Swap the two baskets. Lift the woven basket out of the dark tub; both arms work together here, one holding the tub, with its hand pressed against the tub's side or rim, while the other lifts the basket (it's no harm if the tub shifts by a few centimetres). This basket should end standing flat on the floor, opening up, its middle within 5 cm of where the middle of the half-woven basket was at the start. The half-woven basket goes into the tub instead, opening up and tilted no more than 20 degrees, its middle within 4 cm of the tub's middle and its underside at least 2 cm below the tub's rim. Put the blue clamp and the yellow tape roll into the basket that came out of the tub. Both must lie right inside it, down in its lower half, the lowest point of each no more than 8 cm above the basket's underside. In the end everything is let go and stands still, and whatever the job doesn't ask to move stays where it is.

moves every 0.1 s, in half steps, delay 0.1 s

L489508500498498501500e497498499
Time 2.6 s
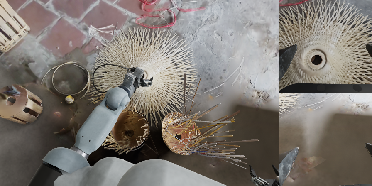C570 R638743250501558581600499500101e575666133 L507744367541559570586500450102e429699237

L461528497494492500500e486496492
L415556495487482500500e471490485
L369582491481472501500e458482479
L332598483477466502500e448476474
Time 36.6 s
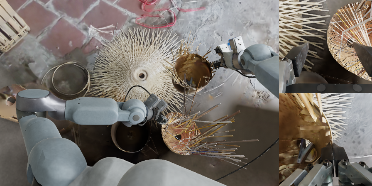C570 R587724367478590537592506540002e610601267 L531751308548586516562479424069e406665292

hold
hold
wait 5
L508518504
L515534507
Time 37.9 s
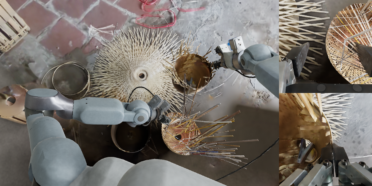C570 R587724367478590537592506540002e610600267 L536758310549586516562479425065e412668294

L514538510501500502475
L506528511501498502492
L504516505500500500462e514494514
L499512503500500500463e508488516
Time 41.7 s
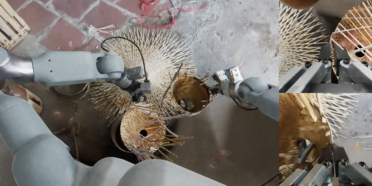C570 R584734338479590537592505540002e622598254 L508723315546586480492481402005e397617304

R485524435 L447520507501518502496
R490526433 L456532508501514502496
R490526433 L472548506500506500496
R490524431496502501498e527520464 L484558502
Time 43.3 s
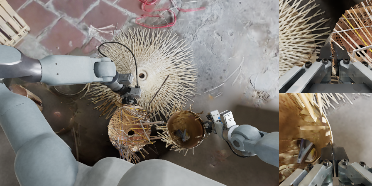C570 R579753298478591536592507539002e634610237 L497743317543587475481482404005e401620307

R498518488 L499504498
R500520487 L499504498
R501518491
R502516493
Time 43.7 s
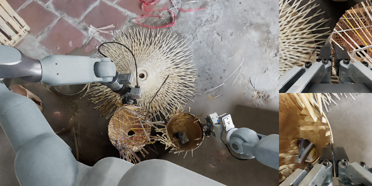C570 R579755297478591536592507539002e634611237 L497743317544586475481482404005e401620307

R501516491
R501516491
R502512493e504514492
R502508495e504510492
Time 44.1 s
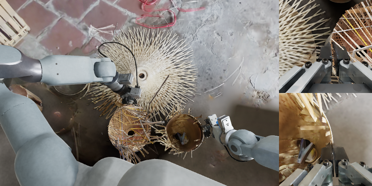C570 R578758295478591536592507539002e634613237 L497743317544586475481482404005e401620307

R502504499
hold
hold
hold
R502500499502500499538 L497502499498500501536
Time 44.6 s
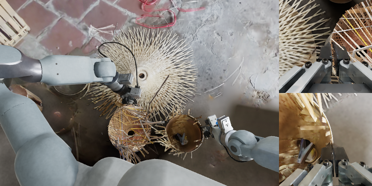C570 R578758295478591536592507539002e634614237 L497743317544586475481482404005e401620307

R502498499502500499538 L497500499498500501536
R500498496500500500531 L496498501500500500530
R500498496498500501512 L499496503500500500511
R510470486 L485468510
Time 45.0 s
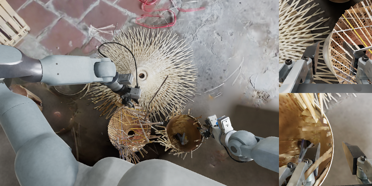C570 R578758295478590537592506539038e635613235 L497743316543586474481481404038e400620307

R516442475 L473442519
R526412473 L466414536
R531396474 L469398543
R536402489e520456386 L480402550
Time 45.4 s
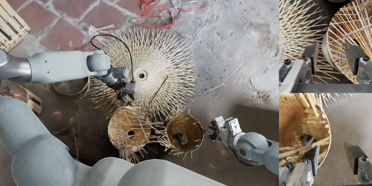C570 R583746290478591535592507539039e638606225 L491732320542586473481480404039e395616302

R533418496e514476394 L491416550
R518454504 L497454531
R505480507 L498482518
L499496503
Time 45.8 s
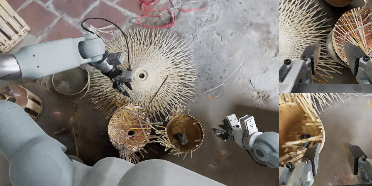C570 R588733290478591536592507539039e640600209 L489719326543586474481481404039e392613299

L499496503
R499502496 L499496503
R499502496 L499496503
hold
hold
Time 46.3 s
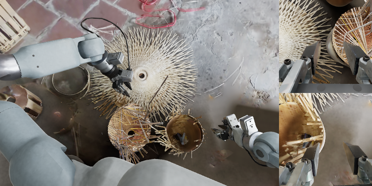C570 R588733290478591536592507539039e640600209 L489719327543586474481481404039e392613299

hold
hold
hold
hold
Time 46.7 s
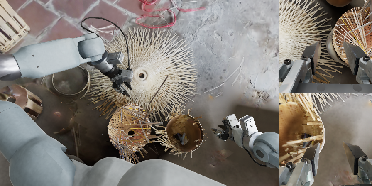C570 R588733289478591536592507539039e640600209 L489719327543586474481481404039e391612298

hold
hold
hold
hold
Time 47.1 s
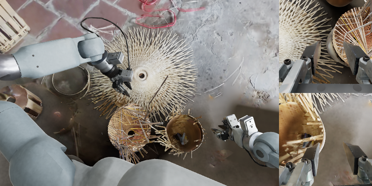C570 R588733289478591536592507539039e640600209 L489719327543586474481481404039e391612298

hold
hold
hold
hold
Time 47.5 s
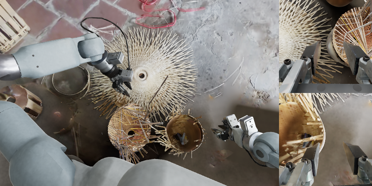C570 R588733289478591536592507539039e640600209 L489719327543586474481481404039e391612298

done
